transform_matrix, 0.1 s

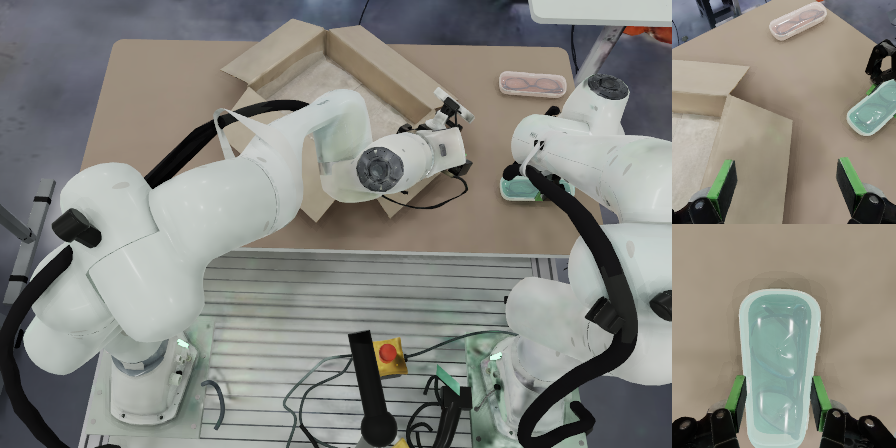R 372 -431 31, 0 0 -100, -100 -3 0, 59. L 371 -193 174, 61 -42 -67, -57 -82 0, 87. Camera -266 0 1111, 44 2 -90, 4 -100 0
right matrix: 0.026 -1.000 0.003 0.372 -1.000 -0.026 -0.001 -0.431 0.001 -0.003 -1.000 0.031; gripper: 0.059
left matrix: 0.552 -0.573 0.606 0.371 -0.386 -0.820 -0.423 -0.193 0.739 0.000 -0.673 0.174; gripper: 0.087

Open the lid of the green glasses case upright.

right matrix: 0.101 -0.995 0.003 0.376 -0.995 -0.101 -0.002 -0.432 0.002 -0.003 -1.000 0.056; gripper: 0.045
left matrix: 0.544 -0.572 0.614 0.363 -0.379 -0.820 -0.428 -0.239 0.748 0.000 -0.663 0.155
